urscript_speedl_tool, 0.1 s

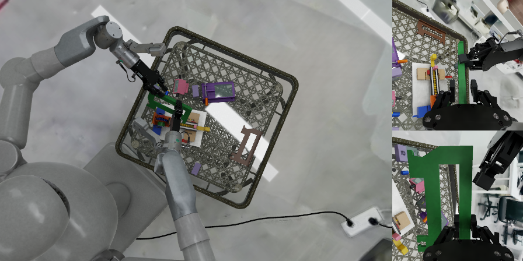R -67 1200 211, 6 53 85, 32 -82 48, 18. L -120 1176 260, 65 48 -60, -30 -56 -77, 26. Camera 1491, 0 99 10, 100 0 0

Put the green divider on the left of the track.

speedl(in_tool([0.013, -0.004, -0.006, 0.00, 0.00, 0.00]), a=5) # right
rq_move(255) # right
speedl(in_tool([0.007, 0.011, 0.020, -0.07, 0.04, -0.01]), a=5) # left
rq_move(159) # left
